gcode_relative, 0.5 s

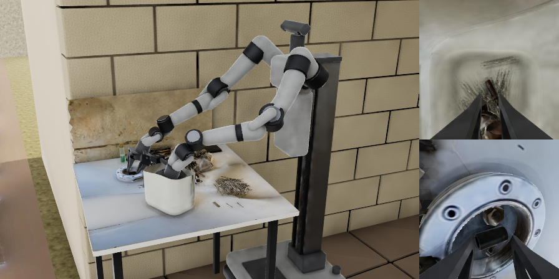R 647 -198 23, 45 -2 -89, 89 -1 45, 40. L 585 100 56, 19 -40 -89, -91 -42 0, 19. Camera 986 1619 832, -34 -88 -34, -93 36 0

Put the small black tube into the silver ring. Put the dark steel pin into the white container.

T1 G91 G1 X0.4 Y2.5 Z14.5 A0.1 B0.0 C0.2 S40.5
T2 G91 G1 X1.1 Y-2.6 Z14.8 A0.1 B-0.1 C-0.1 S20.9
